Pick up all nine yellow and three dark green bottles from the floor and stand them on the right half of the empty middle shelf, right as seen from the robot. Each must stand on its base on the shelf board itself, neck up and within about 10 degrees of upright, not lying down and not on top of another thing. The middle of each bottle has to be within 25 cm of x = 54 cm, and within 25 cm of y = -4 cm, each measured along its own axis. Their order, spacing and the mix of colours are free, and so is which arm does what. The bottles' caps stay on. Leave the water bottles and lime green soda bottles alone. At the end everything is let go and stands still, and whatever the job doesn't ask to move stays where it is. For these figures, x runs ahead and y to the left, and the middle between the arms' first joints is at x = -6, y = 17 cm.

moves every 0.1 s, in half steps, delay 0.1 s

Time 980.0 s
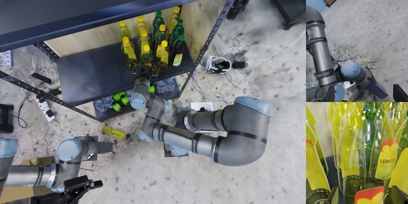C575 R495711364512545589599500487080 L464637210577564507470545416087

R479506385496496499500
R459540371489490496500
R441572360481484493500
R423610367473478489500
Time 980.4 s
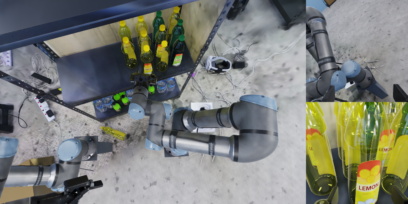C575 R492713351510547588599499489080 L464637210577564507470545416087

R410636373468474486500
R403658388466470486500
R400672398464468484500
R396680407464466484508
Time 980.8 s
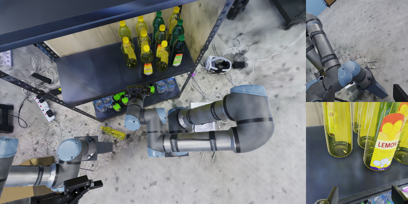C575 R482728336504557582600494500080 L464637210577564507470545416087

R397686413464464484508
R398690418464462486508
R398692422464462486508
R401694424464462486500
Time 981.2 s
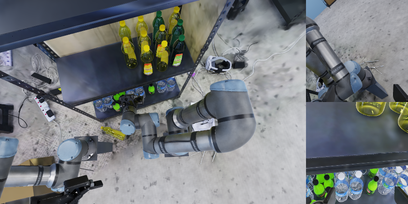C575 R469750325497569572598488516087 L464637210577564507470545416087

R401696426464460488500
R405698429464460488500
R406698431466460488500
R408700434465460490500
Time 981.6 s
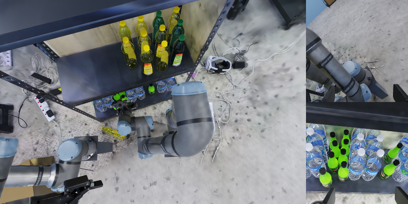C575 R456773316490579560593486533088 L464637210577564507470545416087

R408700434467460490500
R410702436467460492500
R411702436467460492500
R413704437466458494500
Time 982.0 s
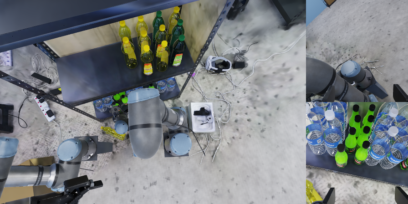C575 R445797308485587546586488550088 L464637210577564507470545416087

R415704437468458495500
R415706439468458497500
R417706439468458497500
R419706439470458497500
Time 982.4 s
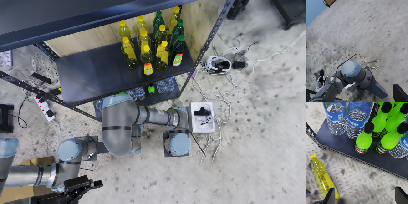C575 R434821301481593531576494565088 L464637210577564507470545416087

R419706439470458497500
R421708440470458499500
R421708440470458499500
R423706440469458501500
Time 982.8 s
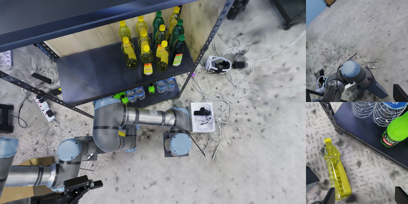C575 R424846294478596515563503578088 L464637210577564507470545416087

R423704440469458501500
R429692443471462501500
R436680446474464500500
R447654454478470500500
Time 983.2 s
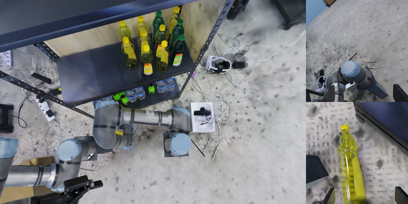C575 R414870286476597499549513586088 L464637210577564507470545416087

R456632462482474501500
R470592473486482500500
R483560483492488501500
R491534490496494499500
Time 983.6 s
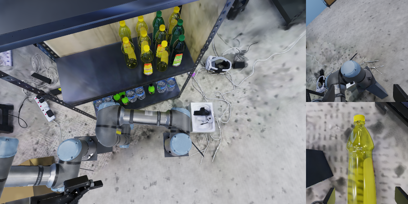C575 R408886282477597488539520590088 L464637210577564507470545416087

R497518495
R500510498
R500506498
hold
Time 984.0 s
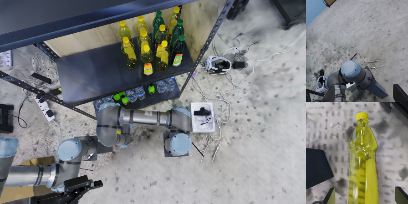C575 R408889281477596487537521590088 L464637210577564507470545416087

hold
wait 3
R496516497
R494532497
R491548494
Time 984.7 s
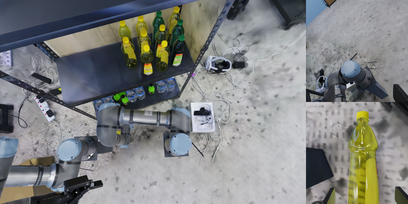C575 R408890281477596487537521590088 L464637210577564507470545416087

R489558494500498500500
R489560494
R489562494
R489560494
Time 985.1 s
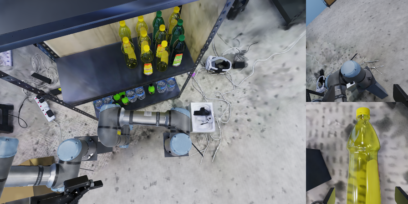C575 R406896280477596487537521590088 L464637210577564507470545416087

R489558494
R489554494
R489552494
R489550494
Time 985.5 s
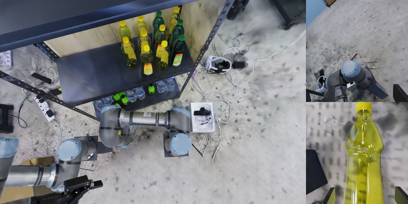C575 R405903279477596486536521591088 L464637210577564507470545416087

R489548494
R489544494
R489542494
R491538494
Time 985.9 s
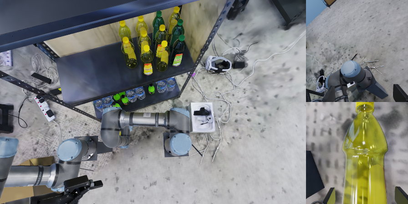C575 R404909278477596486536521591088 L464637210577564507470545416087

R490536496
R492534497
R492532497
R494524497
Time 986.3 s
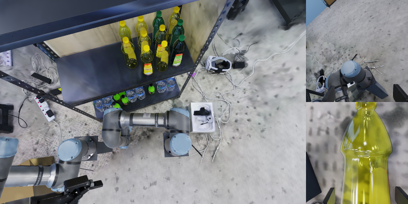C575 R403913278477596486536521591088 L464637210577564507470545416087

R496516499
R498508500500500502460
R498504500500500502460
R498502500500500500460
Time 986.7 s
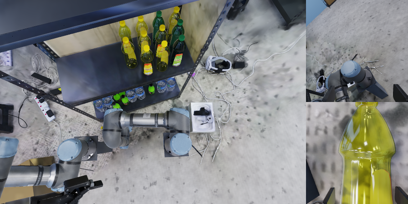C575 R402916277477596486536521591088 L464637210577564507470545416087

hold
R498500502500500500460
R500500500500500500460
R500500500500500500460
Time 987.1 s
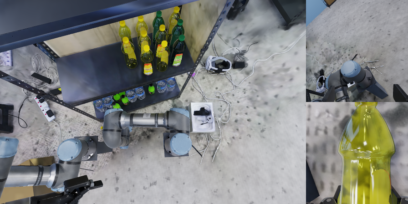C575 R402916277477596486536522591068 L464637210577564507470545416087

R500500500500500500460
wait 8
R502482500
R502464500
R500432500
R494404501
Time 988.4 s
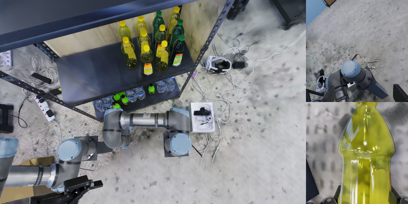C575 R403915277478597486536521591068 L464637210577564507470545416087

R500370502498494500490
R512348502498486498490
R534324502495472495490
R556308504493460491490
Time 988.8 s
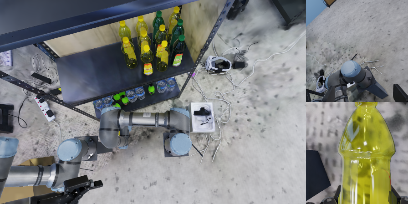C575 R403902277479597485534522591068 L464637210577564507470545416087

R577298501490446488490
R591294501488438486490
R603294501486430485490
R609296500484426485490
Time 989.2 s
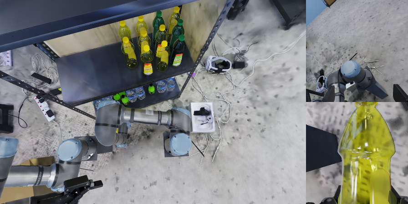C575 R412879277487597479516523596068 L464637210577564507470545416087

R614298499484424485490
R614300497482424485490
R612304497482424485490
R612306495480424484490
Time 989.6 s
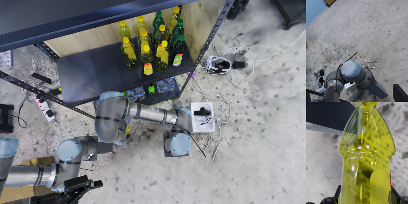C575 R425855277502596471488529595068 L464637210577564507470545416087

R607308494480422484490
R603310493478422484490
R595312492477424482490
R588314493475424481490
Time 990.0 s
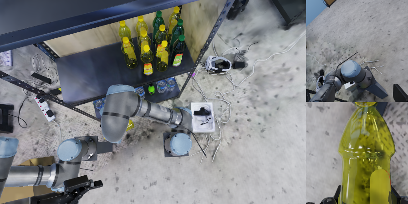C575 R437832276519592467461538584068 L464637210577564507470545416087

R580316495473426481490
R574318496471426481490
R565320501467428480490
R560320504465428480490
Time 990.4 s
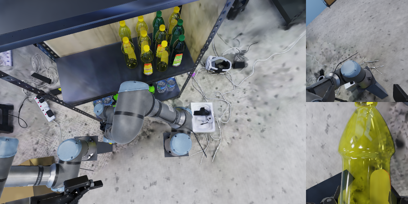C575 R447811276537586466441551563068 L464637210577564507470545416087

R553322509463430477490
R548324514461432477490
R544328518460434475490
R539330521458434473490
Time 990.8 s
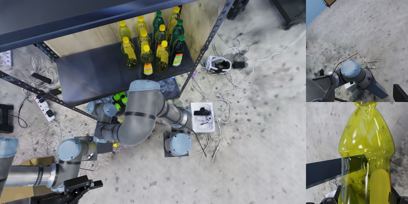C575 R454790276555577467432564536068 L464637210577564507470545416087

R534332524458436473490
R532334528456436472490
R527338531456438470490
R525342533456438470490
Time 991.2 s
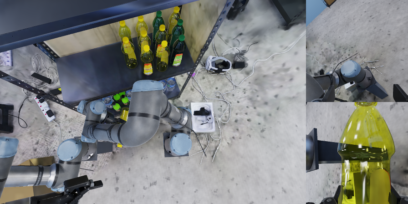C575 R458771279572564472435575505068 L464637210577564507470545416087

R518346536455440468490
R516350537455440466490
R511356540455440464490
R507358544456442462490
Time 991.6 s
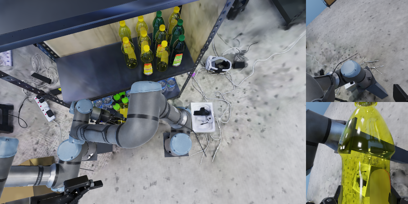C575 R461753283585550482447581475068 L464637210577564507470545416087

R502362549454442462490
R499366553454444460490
R494370558454444460490
R492374561454446460490
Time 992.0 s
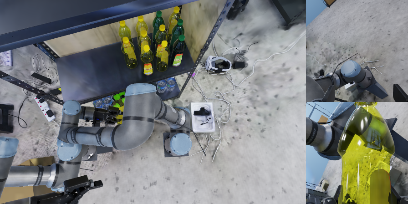C575 R461736289594533496469581450068 L464637210577564507470545416087

R487378567454446458490
R484384570453448457490
R481390576453448455490
R478394579453448455490
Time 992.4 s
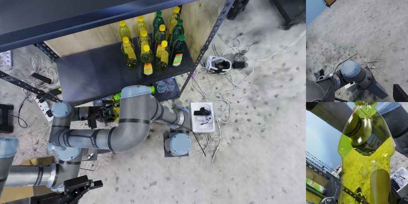C575 R460722297598518513496572431068 L464637210577564507470545416087

R477402585455448454490
R475408589455448454490
R474418593455448452490
R474424595457448452490
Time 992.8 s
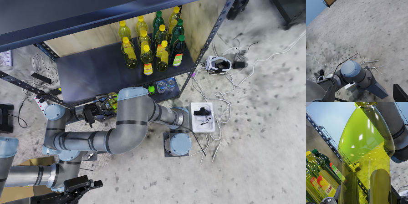C575 R457710307595504532525556421068 L464637210577564507470545416087

R475436597458448450490
R477444600460448451490
R485456601462448449490
R488466604464448449490
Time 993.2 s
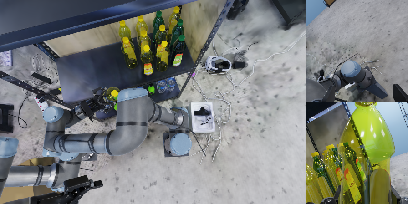C575 R454703318585493552551534421068 L464637210577564507470545416087

R504484608468448450490
R517498614470450450490
R537510618476460459490
R553518619483468469490
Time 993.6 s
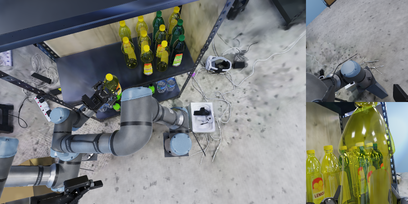C575 R454700331569485571572511432068 L464637210577564507470545416087

R561516606489482480490
R563512594495490491490
R550506565499496496490
R533502542
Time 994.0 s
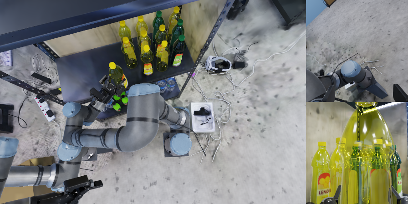C575 R460703344560483578579500439068 L464637210577564507470545416087

R520500524
R512498512
R507496505
R506496503
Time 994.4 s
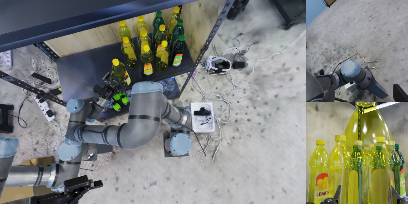C575 R462703348560483578580500439068 L464637210577564507470545416087

R504496501
R504496501
hold
hold
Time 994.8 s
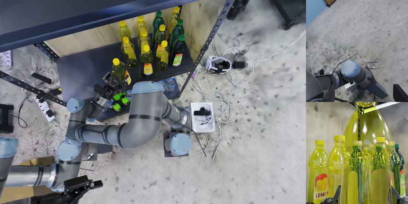C575 R463703348560482578579499439068 L464637210577564507470545416087

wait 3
R508504514498500500490
R518508525496500501490
R528512539
R536514549
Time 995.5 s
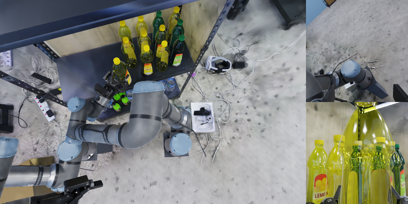C575 R464703349560483578579499439068 L464637210577564507470545416087

R538516551
R540516553
R538516549
R537518547
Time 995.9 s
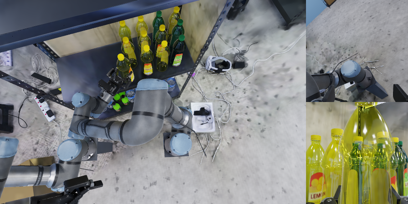C575 R468705355560484579579499439068 L464637210577564507470545416087

R533518542
R530518540
R526520535
R523520530
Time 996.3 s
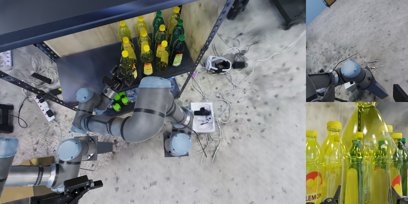C575 R473706361560484579579499439068 L464637210577564507470545416087

R518522525
R515522521
R510520514
R505520509
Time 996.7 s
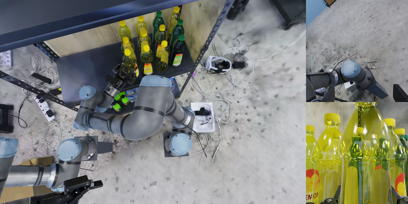C575 R475708364560484579579499439068 L464637210577564507470545416087

R501516504500500500514
R500512502500500500513
R500508500500500500513
R500506500500500500513
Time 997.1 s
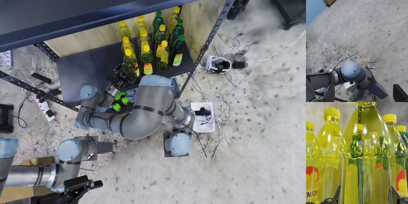C575 R476710364560484579579499439069 L464637210577564507470545416087

R500504500500500500510
R500504500
hold
R487502484
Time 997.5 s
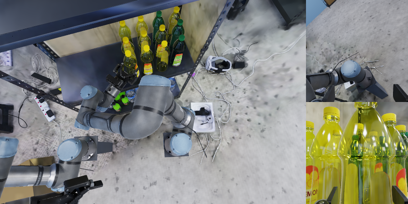C575 R476711364560484579579499439081 L464637210577564507470545416087

R472500465
R450496437
R434494414
R417486392
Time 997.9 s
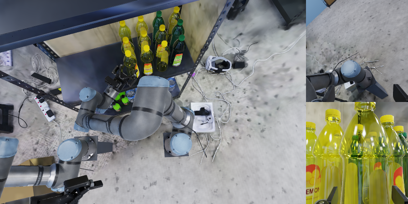C575 R473711361560484578579499439081 L464637210577564507470545416087

R406482376
R406478376
R409478381
R420480397
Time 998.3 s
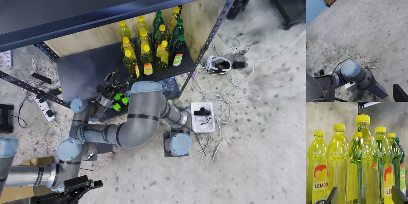C575 R463709347560484578579499439081 L464637210577564507470545416087

R434482414
R454488439
R470490460
R483494479
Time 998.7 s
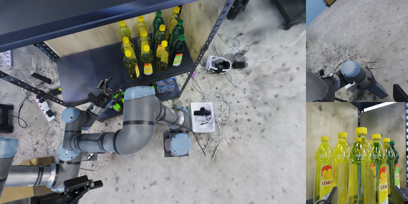C575 R454707337560484578579499439081 L464637210577564507470545416087

R490496488
R495496495
R496496497
R498498498
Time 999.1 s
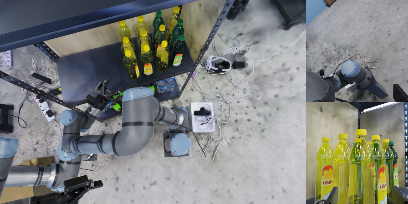C575 R453707335560484578579499439081 L464637210577564507470545416087

hold
hold
hold
hold
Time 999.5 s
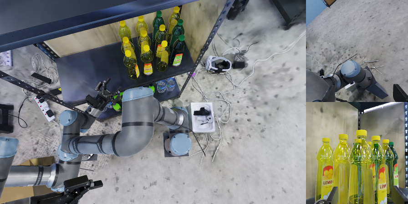C575 R453707335560484579579499439081 L464637210577564507470545416087

hold
hold
hold
hold
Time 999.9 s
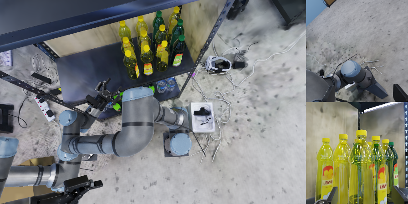C575 R453707335560484579579499439081 L464637210577564507470545416087

hold
hold
hold
hold
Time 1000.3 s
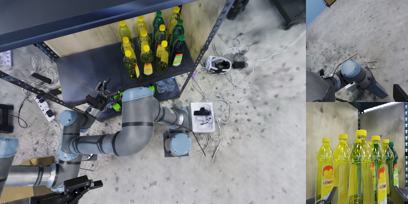C575 R453707335560484579579499439081 L464637210577564507470545416087

done
